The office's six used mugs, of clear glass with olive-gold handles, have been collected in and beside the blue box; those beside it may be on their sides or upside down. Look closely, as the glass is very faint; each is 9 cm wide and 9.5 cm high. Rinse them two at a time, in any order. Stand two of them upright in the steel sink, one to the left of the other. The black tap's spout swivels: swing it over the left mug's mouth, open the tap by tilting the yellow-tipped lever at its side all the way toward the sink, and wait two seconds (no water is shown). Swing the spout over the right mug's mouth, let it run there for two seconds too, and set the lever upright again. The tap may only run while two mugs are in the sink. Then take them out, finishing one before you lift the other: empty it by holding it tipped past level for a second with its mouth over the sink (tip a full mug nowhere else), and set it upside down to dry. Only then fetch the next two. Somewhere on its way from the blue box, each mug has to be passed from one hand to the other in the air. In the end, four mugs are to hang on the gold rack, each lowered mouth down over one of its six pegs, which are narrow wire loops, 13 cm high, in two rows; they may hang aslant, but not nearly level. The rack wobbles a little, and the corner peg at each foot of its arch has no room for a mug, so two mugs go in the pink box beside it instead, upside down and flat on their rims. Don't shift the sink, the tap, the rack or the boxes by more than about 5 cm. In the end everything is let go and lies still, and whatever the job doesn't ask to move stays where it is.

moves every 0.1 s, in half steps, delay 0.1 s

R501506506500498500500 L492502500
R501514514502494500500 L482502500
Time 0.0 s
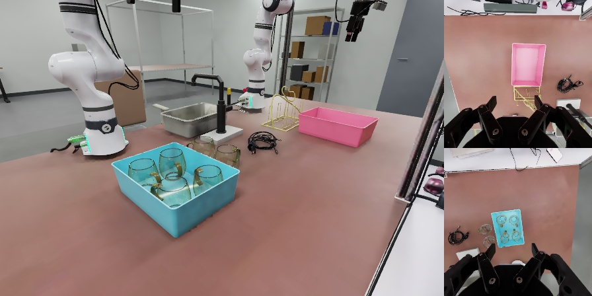C523 R465481377492600502425495434087e391436460 L654490561494600508432502426087e579435644

R503532532504486499500 L456508498500500502500
R507546550503478497500 L432510497
R507558566505472495500 L407512499499498502500
R504560579505470495500 L394510502497496503500
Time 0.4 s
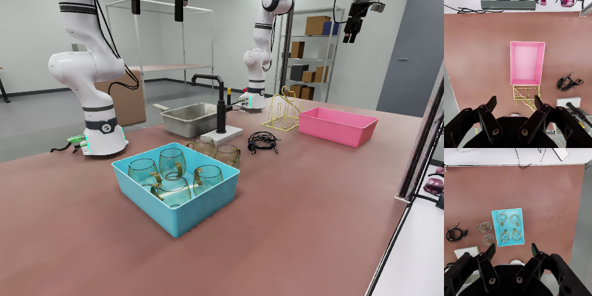C523 R466487379490599503429495430087e391436461 L650492560493599509431502427087e578435644

R500560586506468492500 L390510505495494503500
R498560589506468490500 L391510507495494503500
R496560589508468490500 L393512508495494503500
R496562587508468490500 L393514507495494503500
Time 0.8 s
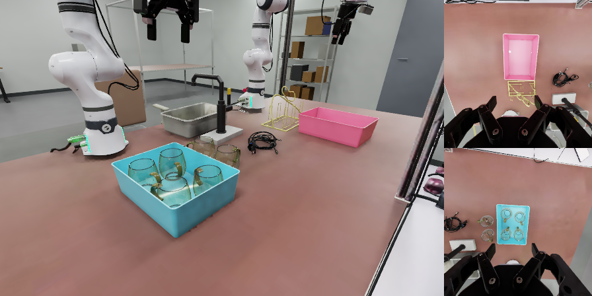C523 R468498391490599505442499419087e386434466 L634494560490599509432500427087e570432649

R498562587508468492500 L393516507495494503500
R499562584506468490500 L394516504494494501500
R501562584506468490500 L394516504494494501500
R501560584508468490500 L395514506494494501500
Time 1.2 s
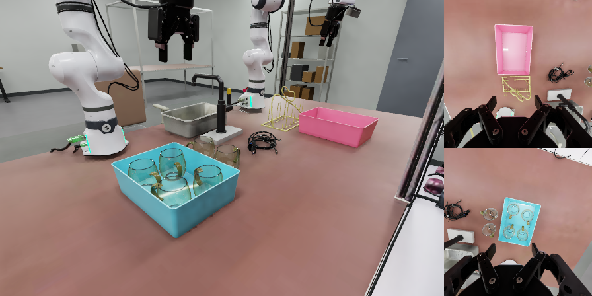C523 R470508401491599508455503411087e383433470 L619497559488599508432498426087e564430654

R499560584508468490500 L395514506495494503500
R499558582508468490500 L397514506495494503500
R499558582506468490500 L397514506495494503500
R501558582506470490500 L399514505494494501500
